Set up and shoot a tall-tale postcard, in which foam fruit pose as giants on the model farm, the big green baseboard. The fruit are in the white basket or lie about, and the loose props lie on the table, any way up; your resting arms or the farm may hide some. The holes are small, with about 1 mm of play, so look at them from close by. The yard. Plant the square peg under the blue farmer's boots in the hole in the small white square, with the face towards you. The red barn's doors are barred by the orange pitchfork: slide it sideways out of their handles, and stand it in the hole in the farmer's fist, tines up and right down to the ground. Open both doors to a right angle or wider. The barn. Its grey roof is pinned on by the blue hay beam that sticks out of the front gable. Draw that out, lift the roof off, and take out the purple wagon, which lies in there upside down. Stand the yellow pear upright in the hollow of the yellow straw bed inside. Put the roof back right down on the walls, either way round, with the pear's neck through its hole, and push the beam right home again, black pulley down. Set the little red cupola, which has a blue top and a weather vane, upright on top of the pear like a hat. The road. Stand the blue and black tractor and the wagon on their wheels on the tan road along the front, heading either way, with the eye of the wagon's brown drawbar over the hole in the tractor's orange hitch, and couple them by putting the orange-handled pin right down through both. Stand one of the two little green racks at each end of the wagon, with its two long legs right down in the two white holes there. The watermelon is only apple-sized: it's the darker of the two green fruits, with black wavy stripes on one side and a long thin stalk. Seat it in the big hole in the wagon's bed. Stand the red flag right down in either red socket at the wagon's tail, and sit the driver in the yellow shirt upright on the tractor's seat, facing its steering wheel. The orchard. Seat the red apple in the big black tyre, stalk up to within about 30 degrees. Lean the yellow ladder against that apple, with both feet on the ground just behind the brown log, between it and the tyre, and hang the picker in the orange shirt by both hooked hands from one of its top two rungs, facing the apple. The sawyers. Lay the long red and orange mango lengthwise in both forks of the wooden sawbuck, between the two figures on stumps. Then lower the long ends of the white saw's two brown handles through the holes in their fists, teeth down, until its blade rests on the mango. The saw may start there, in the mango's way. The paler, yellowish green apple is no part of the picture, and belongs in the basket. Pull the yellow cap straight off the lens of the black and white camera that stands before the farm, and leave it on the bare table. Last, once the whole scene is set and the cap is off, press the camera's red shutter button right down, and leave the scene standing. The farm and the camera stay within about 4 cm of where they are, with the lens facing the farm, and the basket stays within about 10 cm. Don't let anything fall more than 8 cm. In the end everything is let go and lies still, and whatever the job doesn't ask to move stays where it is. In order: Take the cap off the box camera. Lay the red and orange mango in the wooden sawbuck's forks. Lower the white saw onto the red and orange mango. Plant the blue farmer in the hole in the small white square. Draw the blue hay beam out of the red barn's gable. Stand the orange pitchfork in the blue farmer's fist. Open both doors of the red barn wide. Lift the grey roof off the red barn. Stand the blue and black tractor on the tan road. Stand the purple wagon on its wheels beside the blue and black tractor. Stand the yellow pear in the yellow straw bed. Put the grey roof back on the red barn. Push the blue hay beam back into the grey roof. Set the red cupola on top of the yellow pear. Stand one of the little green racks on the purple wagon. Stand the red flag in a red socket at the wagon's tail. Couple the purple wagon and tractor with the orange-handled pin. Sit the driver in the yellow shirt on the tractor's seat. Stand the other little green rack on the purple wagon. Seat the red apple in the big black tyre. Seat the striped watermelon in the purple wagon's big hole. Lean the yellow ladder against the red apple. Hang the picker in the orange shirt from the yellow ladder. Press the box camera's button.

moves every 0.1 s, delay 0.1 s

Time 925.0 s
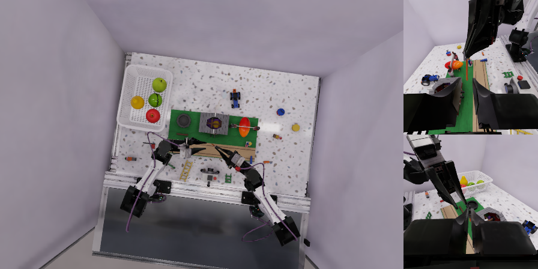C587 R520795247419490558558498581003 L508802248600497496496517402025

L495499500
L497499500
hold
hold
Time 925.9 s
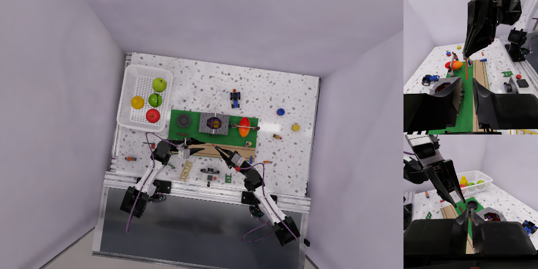C587 R520795247419490558558498581003 L507801248600497495496518402025

hold
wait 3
R505504506497506500498 L493498512498494501500
R509506512494512500498 L486496523496488503500
R520513520487524500498 L469492540492476505500
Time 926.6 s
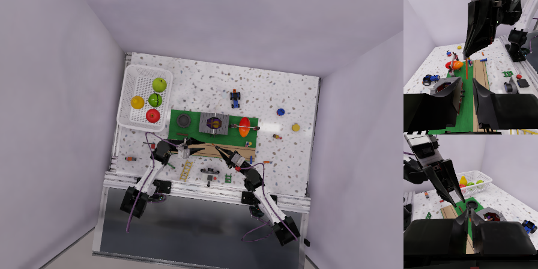C587 R520795248420490559560498580003 L506801249600497497497518402025

R530520525481533501498 L457487554488467507500
R542524526479541500498 L442484558486460510500
R552526526478546500498 L433486556485457512500
R561526520480550498498 L423495540481456514500
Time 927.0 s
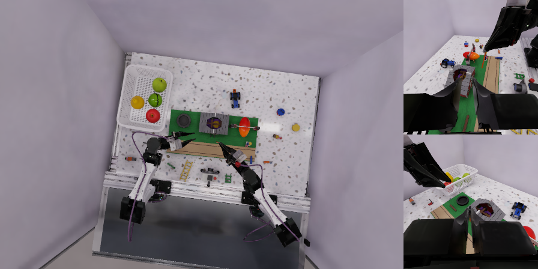C587 R527801253439500579579509561003 L491797262596503527527508404025

R567523514482552497498 L418504527478456516500
R572515504486553494498 L414510508476457517500
R576508496489553492498 L413512493475459518500
R573502489493549490498 L417515474473461518500
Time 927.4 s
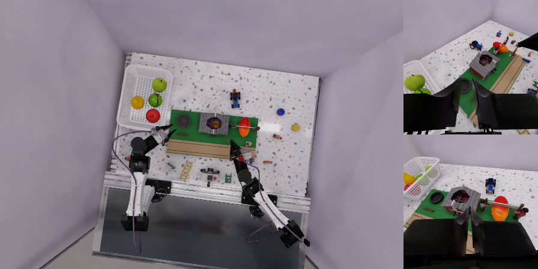C587 R543809255480518596598513518003 L466794270573521565566499425025

R570498484496545489498 L421516460473464518500
R557498484498537490498 L435516451474469516500
R547498484499530491498 L445516446475474515500
R531502490500520494498 L461514451478481512500
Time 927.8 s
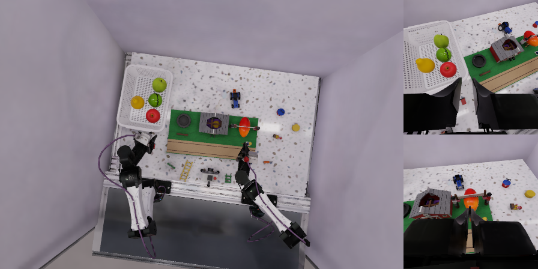C587 R560811251519522596598504479003 L443795260541544580590496457025

R519507494500512496498 L470511456481486510500
R511509497500507497498 L480507466486490508500
R508513497499504497498 L485505473489493507500
R505511498498503497498 L490500481493496506500
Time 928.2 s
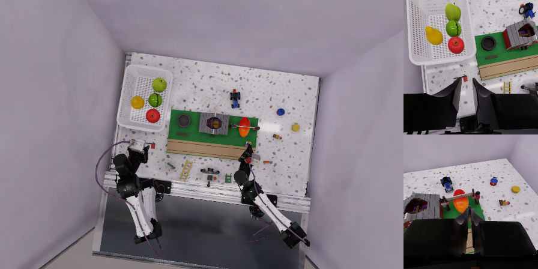C587 R565812250531520593595502468003 L434799248524559577596497473025

R504507499499503498498 L492496486496498506500
R503503500499502498498 L494493493499500505500
R503503499499502498498 L496492496500501504500
R503503499499502498498 L497491499501501504500
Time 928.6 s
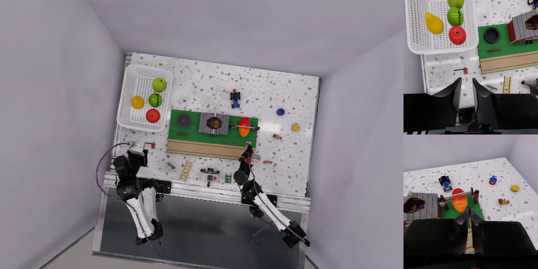C587 R566813249531520593595502468003 L433800243520564574597497477025

R503504499498502498498 L498490500501502504500
R503504499498502498498 L498489501502502504500
R502503499 L498489501502502503500
R502502499 L498491502502502503500
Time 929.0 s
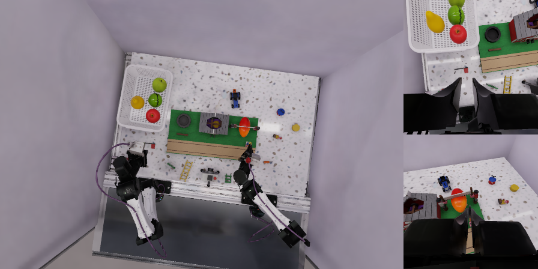C587 R566814249533520592594501466003 L432800243518565574597498477025

L499497501
hold
L500502500
hold
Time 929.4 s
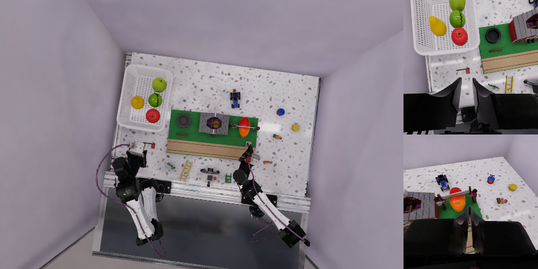C587 R567815249534521592594500466003 L432798243518564575597501475025

R499498501
R499497501
R499497501
R499497501
R499497501
R498503501
R498507501
R497511501
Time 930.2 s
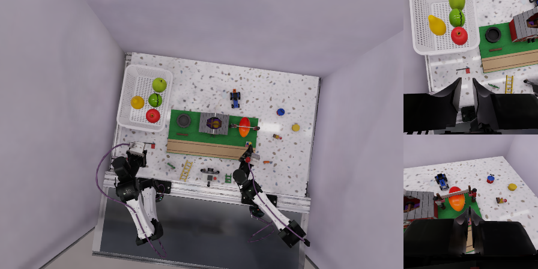C587 R567815249534521592594499466003 L432798243518564574597501475025

R498512501
R499514500
R500514499
R501513498
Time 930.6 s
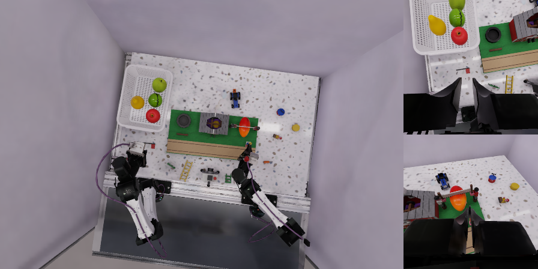C587 R565817250534521592594499466003 L432798243518564574597501475025

R501511498
R502510498
R502511497
R502511497
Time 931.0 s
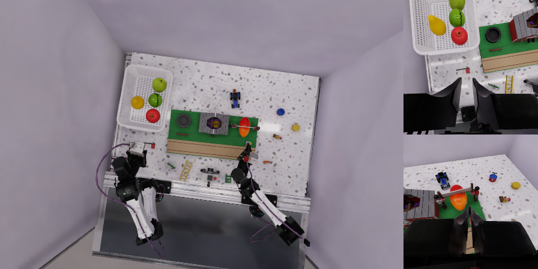C587 R565819250533521592594500466003 L432798243518564574597501475025

R502512497
R502510497
R503509497
R503508497
